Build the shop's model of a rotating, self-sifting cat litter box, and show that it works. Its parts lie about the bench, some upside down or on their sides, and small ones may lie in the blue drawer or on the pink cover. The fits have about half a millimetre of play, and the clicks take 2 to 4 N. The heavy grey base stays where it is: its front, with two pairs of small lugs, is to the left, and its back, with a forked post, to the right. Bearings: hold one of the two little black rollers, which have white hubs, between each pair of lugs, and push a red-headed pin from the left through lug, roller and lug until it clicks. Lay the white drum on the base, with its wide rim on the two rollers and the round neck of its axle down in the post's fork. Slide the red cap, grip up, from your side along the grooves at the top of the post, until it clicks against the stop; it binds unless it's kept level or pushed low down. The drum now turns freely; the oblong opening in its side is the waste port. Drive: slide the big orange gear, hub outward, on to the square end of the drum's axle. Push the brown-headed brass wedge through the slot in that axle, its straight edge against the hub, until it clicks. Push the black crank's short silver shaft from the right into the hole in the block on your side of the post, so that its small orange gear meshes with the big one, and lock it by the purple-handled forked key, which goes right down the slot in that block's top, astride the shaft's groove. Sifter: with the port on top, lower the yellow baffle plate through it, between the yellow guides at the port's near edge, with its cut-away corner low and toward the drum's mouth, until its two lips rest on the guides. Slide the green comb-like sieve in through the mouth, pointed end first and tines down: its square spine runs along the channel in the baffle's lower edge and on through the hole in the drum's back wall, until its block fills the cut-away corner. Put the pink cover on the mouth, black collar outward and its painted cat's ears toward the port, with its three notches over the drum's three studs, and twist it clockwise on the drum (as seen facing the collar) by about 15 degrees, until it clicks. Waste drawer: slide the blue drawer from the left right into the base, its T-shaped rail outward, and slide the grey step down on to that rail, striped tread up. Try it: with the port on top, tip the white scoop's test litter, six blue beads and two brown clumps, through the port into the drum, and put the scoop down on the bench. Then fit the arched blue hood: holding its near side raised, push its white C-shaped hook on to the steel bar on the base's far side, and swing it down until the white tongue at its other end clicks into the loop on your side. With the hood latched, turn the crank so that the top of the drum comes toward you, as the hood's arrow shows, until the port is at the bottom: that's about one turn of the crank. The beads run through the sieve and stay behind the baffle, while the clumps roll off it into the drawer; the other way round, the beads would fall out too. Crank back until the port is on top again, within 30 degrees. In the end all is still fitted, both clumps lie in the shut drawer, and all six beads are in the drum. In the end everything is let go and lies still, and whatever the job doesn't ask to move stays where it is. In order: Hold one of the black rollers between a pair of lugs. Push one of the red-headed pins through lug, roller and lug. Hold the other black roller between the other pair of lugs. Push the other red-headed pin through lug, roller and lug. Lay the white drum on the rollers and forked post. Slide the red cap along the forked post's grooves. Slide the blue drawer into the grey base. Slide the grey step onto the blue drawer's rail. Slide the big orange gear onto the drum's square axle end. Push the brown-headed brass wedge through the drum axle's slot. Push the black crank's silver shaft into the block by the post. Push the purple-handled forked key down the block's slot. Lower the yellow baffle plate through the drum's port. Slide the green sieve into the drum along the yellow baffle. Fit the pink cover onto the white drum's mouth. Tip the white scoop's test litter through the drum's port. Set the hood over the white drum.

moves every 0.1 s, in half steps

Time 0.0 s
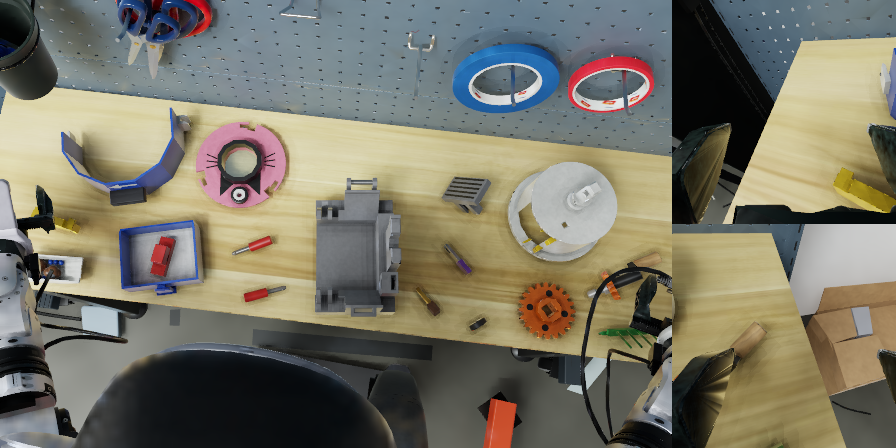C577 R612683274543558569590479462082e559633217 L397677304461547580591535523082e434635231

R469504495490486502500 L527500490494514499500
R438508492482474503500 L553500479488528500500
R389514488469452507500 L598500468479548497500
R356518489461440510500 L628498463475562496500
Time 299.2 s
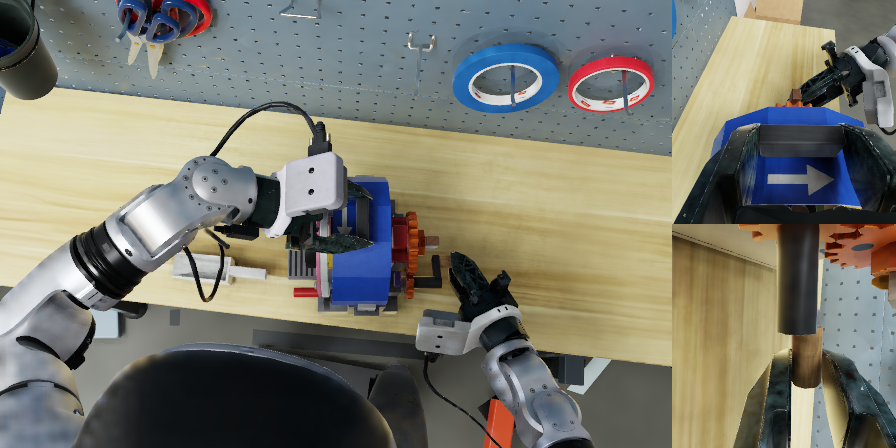C577 R538683284466548581499414550015e559633211 L513650287587549498500496400046e438626259

L498508488512500500490
L498508488510500500490
L498508488510500500490
L498508488510500500490
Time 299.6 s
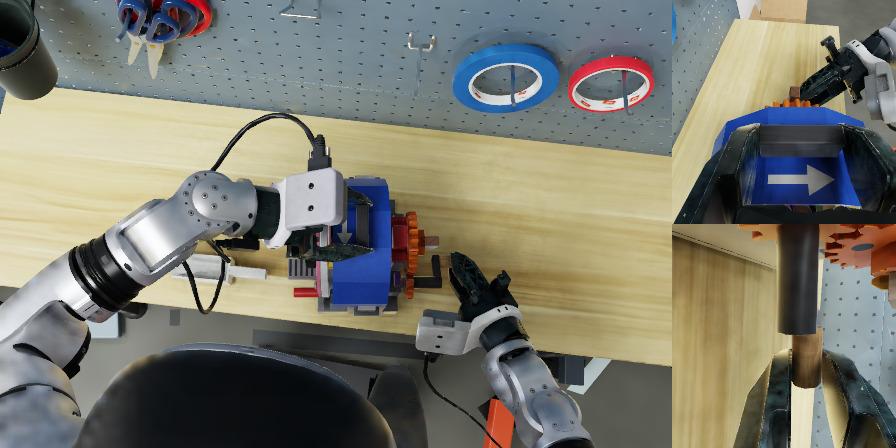C577 R538683284466548581499414550015e559633211 L513651285587549501500502400046e437627257

L499506492508500501490
L501506492
L499506492
L499506492
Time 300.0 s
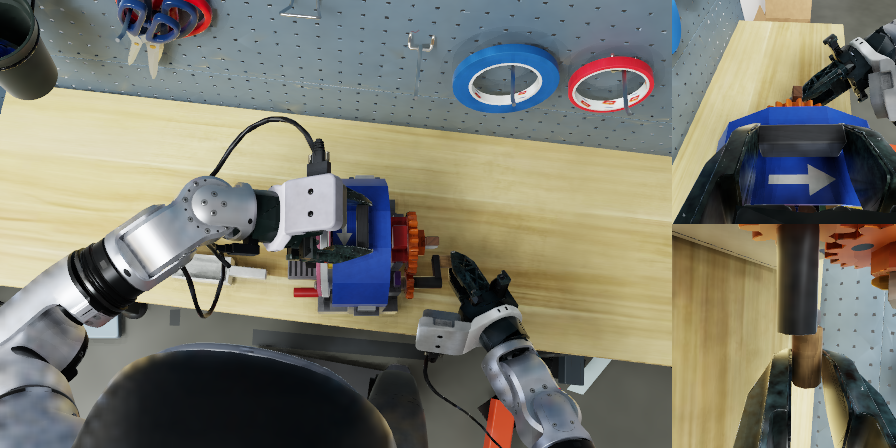C577 R538683284466548581499414550015e559633211 L513651285587549504501506400046e437627256

L499506492
L499506492
L499506492
L499504492
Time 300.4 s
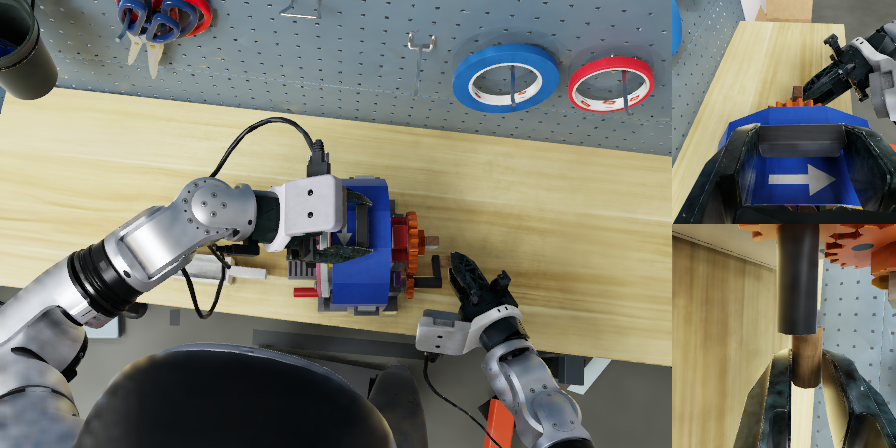C577 R538683284466548581499414550015e559633211 L513651285587549504501506400046e437627256

L499504494
L499502496
L500500502500500500490
L500500502500500500514
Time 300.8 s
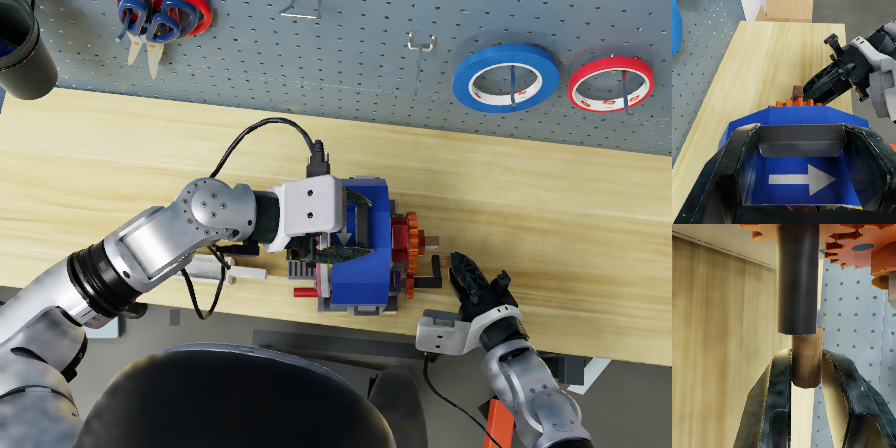C577 R538683284466548581499414550015e559633211 L513651285587549504501507400047e437627256

L500500502500500500514
L500500500498500500511
hold
hold
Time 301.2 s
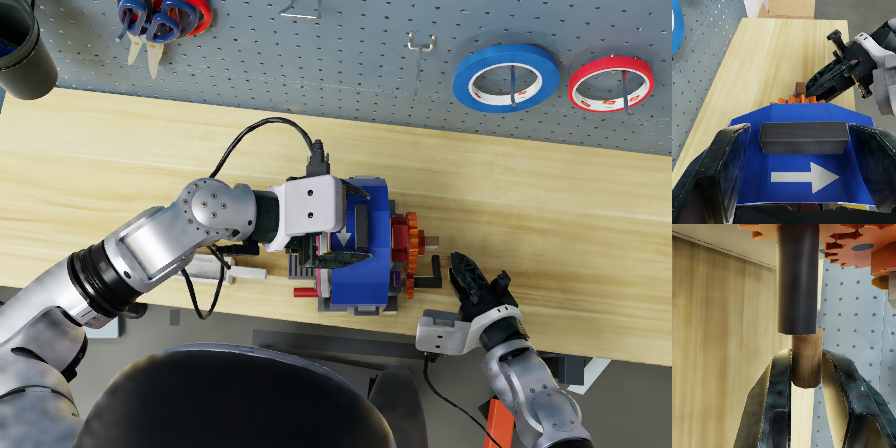C577 R538683284466548581499414550015e559633211 L512651286587550505502507400058e436627256

hold
hold
L488480500
L471464499
L448466494
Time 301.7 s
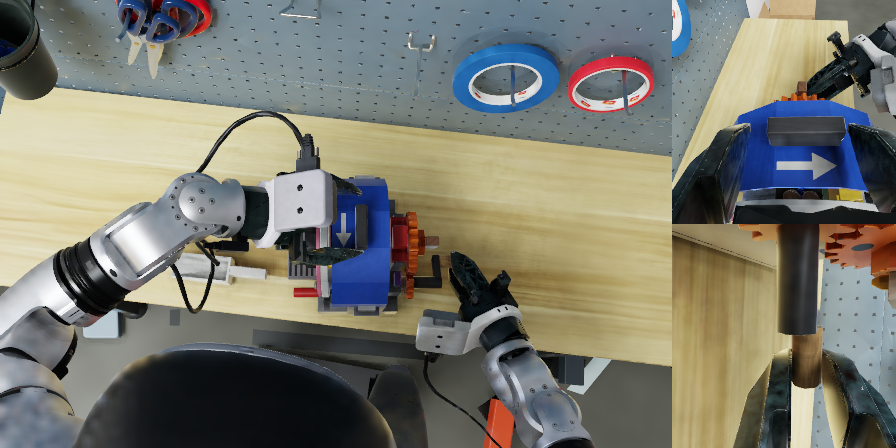C577 R538683284466548581499414550015e559633211 L509649286586550505502507400058e434626256

L432482491
L446490493
L448494494
L438502494
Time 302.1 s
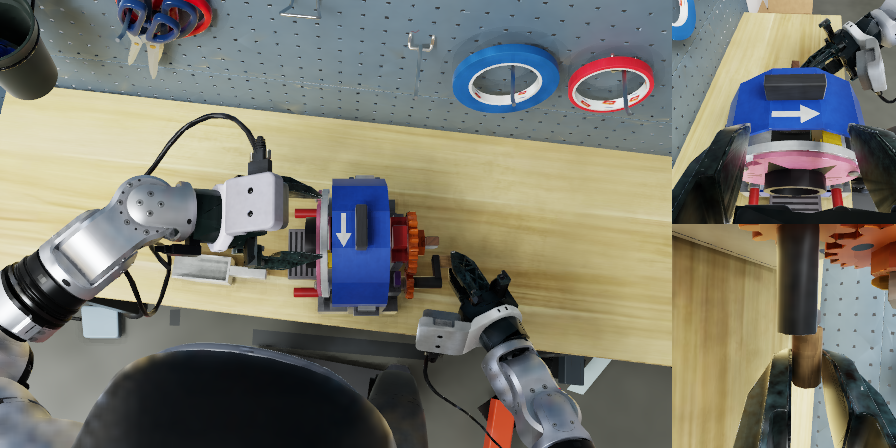C577 R538683284466548581499414550015e559633211 L498648285586550505502506400058e427623251

L426510496
L431518501
L438528502
L439536502
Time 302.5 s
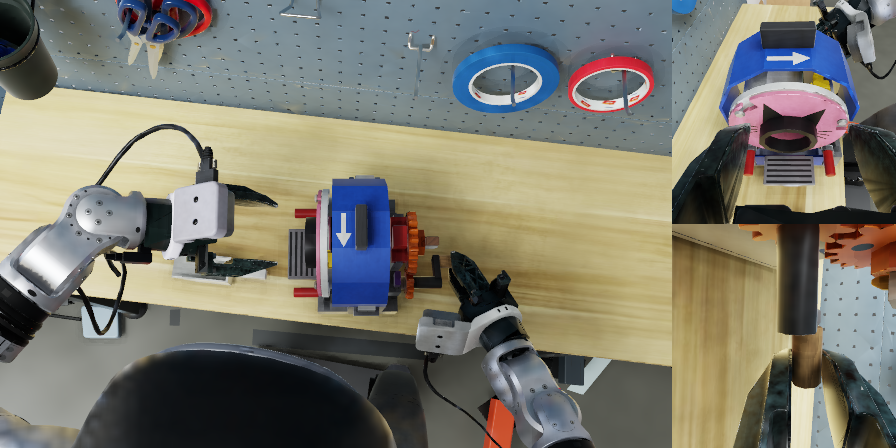C577 R538683284466548581499414550015e559633211 L487652284588548504502505400058e422621245

L458526503
L470528505
L478532504
L480538501
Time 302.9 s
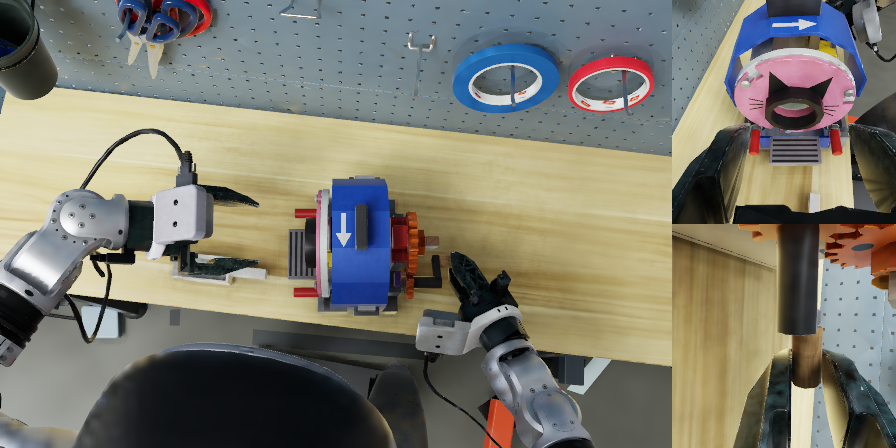C577 R538683284466548581499414550015e559633211 L482656285588547505502507400058e422622243

L481534497
L485530494
L487526494
L489524494
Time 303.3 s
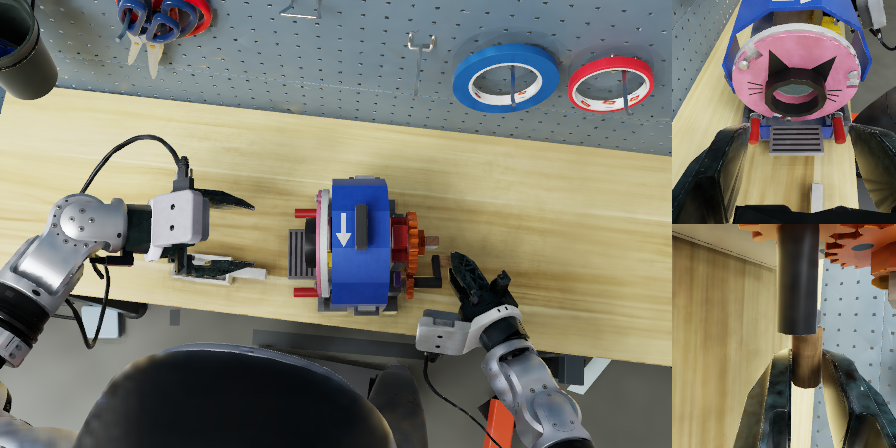C577 R538683284466548581499414550015e559633211 L480660285588547506502507400058e423624243

L487524496
L487524496
L489520496
L493514495
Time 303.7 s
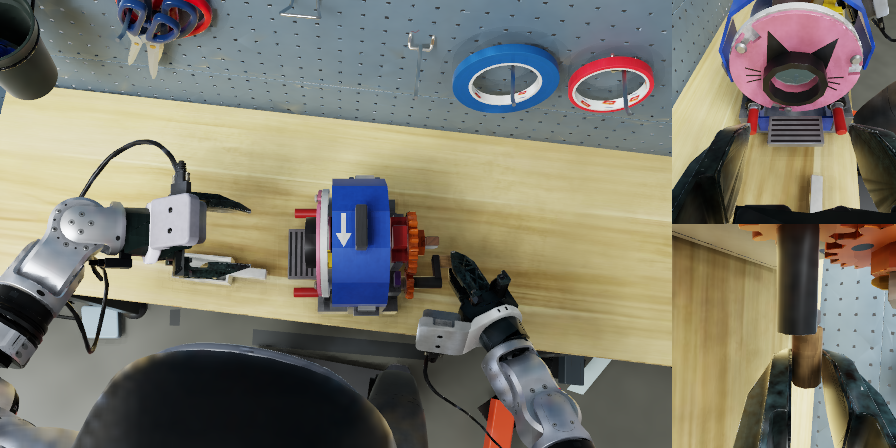C577 R538683284466548581499414550015e559633211 L479663285588548506503507400058e424625243

L495508495
L497506496
L497506496
L495506497
L495506495
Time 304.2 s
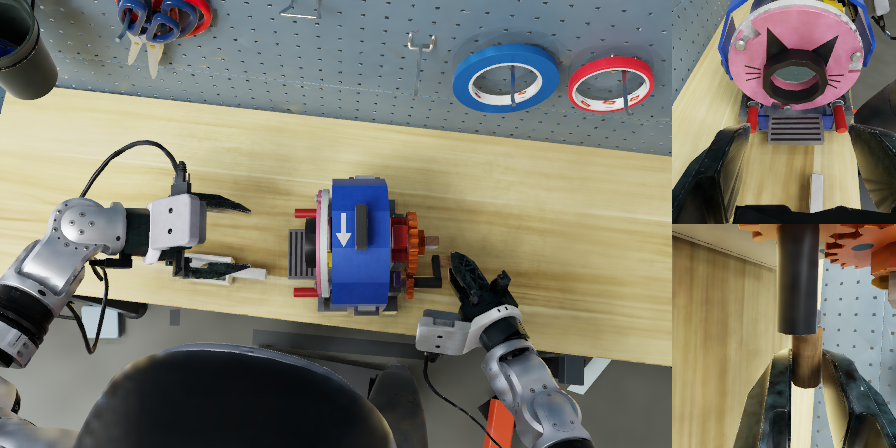C577 R538683284466548581499414550015e559633211 L479664285588548505502507400058e424625243

L497504496
L497502496
L497502496
hold
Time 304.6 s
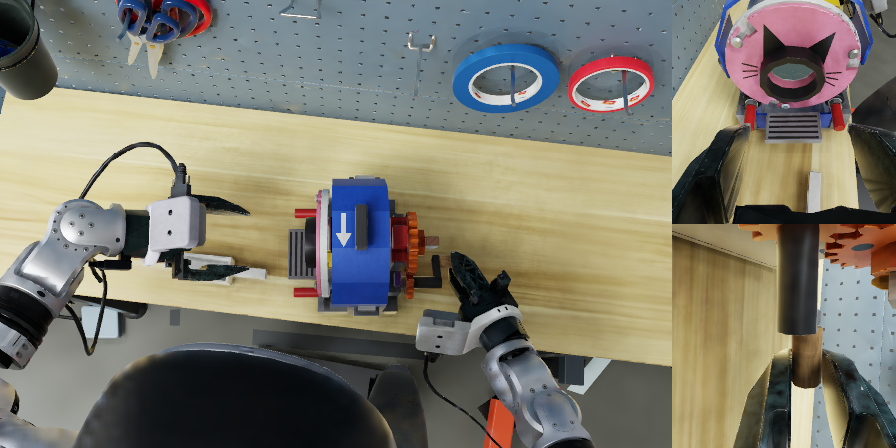C577 R538683284466548581499414550015e559633211 L479664284587548505502507400058e424625243

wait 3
R502502500
R502506500
R501510496
R501514494
